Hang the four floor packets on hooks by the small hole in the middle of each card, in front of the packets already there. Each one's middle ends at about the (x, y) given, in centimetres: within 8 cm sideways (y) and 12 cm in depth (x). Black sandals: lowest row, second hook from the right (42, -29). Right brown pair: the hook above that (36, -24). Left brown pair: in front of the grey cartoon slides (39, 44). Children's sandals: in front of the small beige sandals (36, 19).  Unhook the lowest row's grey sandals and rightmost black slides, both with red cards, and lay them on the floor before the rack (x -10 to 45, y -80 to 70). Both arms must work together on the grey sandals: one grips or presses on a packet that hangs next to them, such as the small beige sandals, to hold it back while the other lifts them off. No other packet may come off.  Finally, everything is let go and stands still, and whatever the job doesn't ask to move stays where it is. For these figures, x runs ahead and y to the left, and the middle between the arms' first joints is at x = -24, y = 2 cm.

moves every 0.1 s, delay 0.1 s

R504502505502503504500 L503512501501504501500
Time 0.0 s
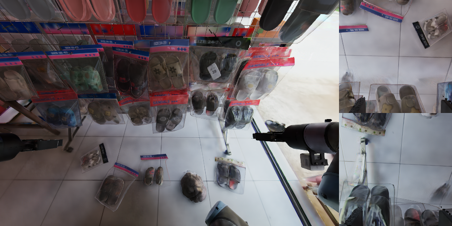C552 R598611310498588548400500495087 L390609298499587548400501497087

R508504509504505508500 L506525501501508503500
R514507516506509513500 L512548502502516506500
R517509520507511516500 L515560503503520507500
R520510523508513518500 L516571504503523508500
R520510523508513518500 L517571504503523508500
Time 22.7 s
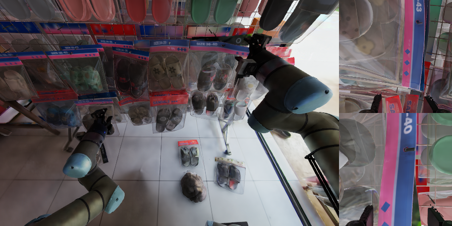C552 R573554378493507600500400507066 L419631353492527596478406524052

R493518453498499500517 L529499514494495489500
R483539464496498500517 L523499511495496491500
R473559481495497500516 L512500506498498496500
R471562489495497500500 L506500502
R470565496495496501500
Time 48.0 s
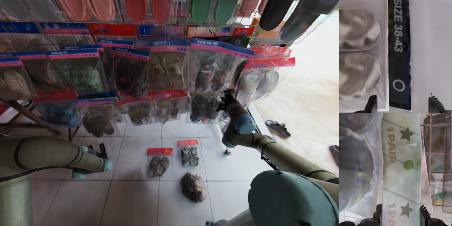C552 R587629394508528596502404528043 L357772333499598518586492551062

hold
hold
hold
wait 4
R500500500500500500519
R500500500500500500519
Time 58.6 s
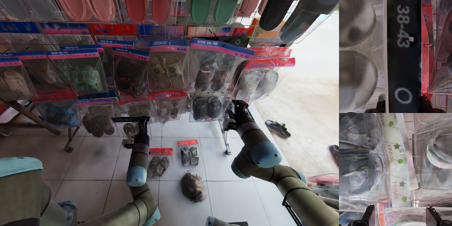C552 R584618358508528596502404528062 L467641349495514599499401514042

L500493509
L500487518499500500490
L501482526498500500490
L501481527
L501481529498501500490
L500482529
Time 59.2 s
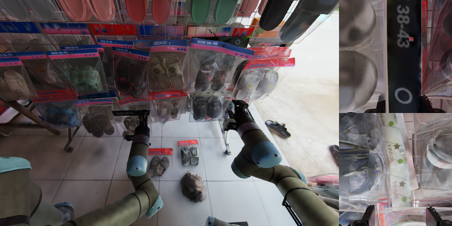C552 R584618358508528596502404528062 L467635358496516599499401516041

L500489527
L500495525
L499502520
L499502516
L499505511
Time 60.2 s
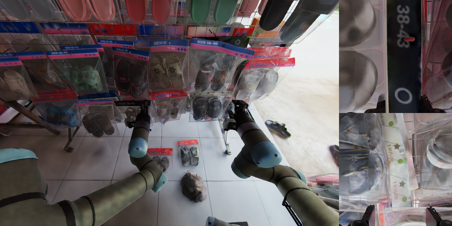C552 R584618358508528596502404528062 L467634374496517598500401517042

hold
hold
hold
hold
L500500500499500500524
L500500499499500500524
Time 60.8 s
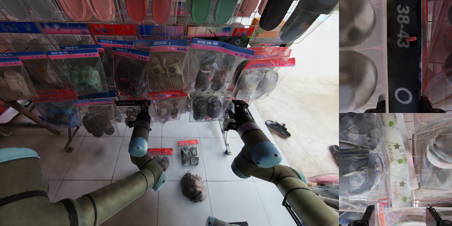C552 R584618358508528596502404528062 L467634374496517598500401517042

L500499499499500499524
L500499499500500499519
L500498490500500500507
L500498482
L501495468
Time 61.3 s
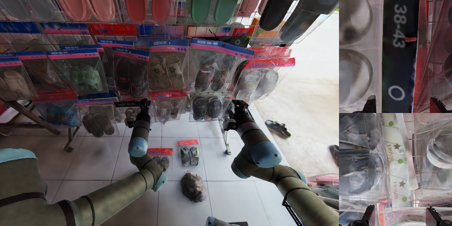C552 R584618358508528596502404528062 L467634373496518598499402518065

L502493461
L503490449
L503490443
L503490441
L503490445
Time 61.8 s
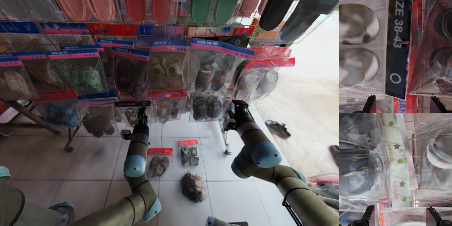C552 R584618358508528596502404528062 L468630352496518598500402518065

L502492460
L501495471
L500498487
L500499494
hold
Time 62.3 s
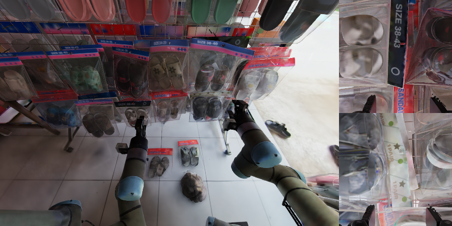C552 R584618358508528596502404528062 L468628338496518598500402518065

hold
hold
hold
hold
hold
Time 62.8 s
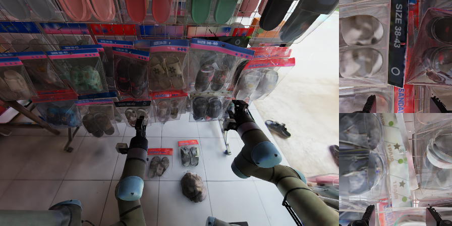C552 R584618358508528596502404528062 L468628338496518598500402518065

hold
hold
hold
hold
hold
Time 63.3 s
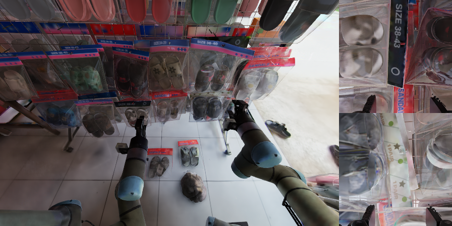C552 R584618358508528596502404528062 L468628338496518598500402518065

hold
hold
hold
hold
hold
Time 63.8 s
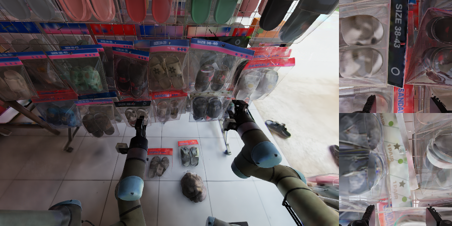C552 R584618358508528596502404528062 L468628338496518598500402518065

done
